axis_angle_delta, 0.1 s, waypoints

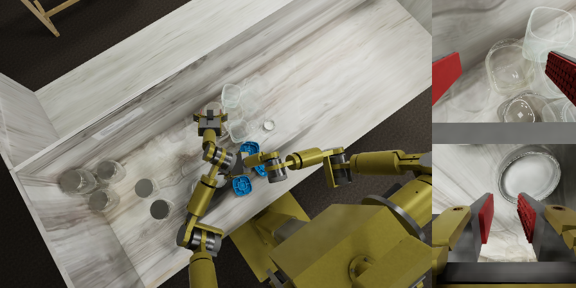R 430 92 73, 24 44 -87, -87 49 1, 26. L 669 -16 172, 56 -39 -73, -57 -82 1, 82. Camera 333 186 1257, 18 -12 -98, -57 -82 0

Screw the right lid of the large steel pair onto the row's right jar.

right position: 0.2 0.1 -0.3; rotation: -0.33 -0.66 -0.67 0.3; gripper: 2.7
left position: 0.5 0.1 -0.2; rotation: -0.47 0.25 0.85 0.3; gripper: 4.1
